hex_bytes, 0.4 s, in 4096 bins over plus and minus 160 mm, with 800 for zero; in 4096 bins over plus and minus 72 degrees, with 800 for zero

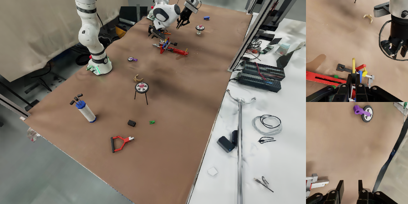R -28 671 1162, -53 74 41, -81 -58 1, 31. L 206 620 1206, -54 73 -43, -84 -46 27, 10. Camera 852, -1 82 57, 100 2 0

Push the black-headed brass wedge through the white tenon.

61E58D3F0880457845A557F47FE806800800800FFF
